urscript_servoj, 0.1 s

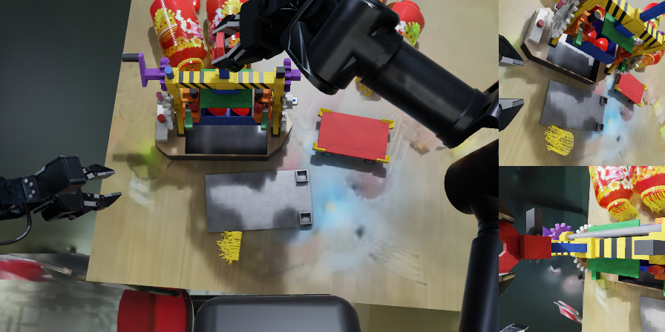R joints -80 -19 73 -73 140 -42 -56, 552 67 383, 0 70 -71, -100 0 0, 50. L joints -40 100 -64 -131 48 16 -31, 335 273 283, 27 -60 -75, -94 -32 -9, 35. Camera 155 20 1162, 24 0 -97, 0 -100 0
servoj([-1.4006, -0.3269, 1.2781, -1.2786, 2.4516, -0.7254, -0.9709]) # right
rq_move(136) # right
servoj([-0.6907, 1.7445, -1.1122, -2.2887, 0.8464, 0.2800, -0.5478]) # left
rq_move(172) # left

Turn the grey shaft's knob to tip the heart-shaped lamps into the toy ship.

servoj([-1.4017, -0.3265, 1.2834, -1.2785, 2.4559, -0.7261, -0.9697]) # right
rq_move(239) # right
servoj([-0.6924, 1.7371, -1.1078, -2.2868, 0.8427, 0.2845, -0.5495]) # left
rq_move(169) # left
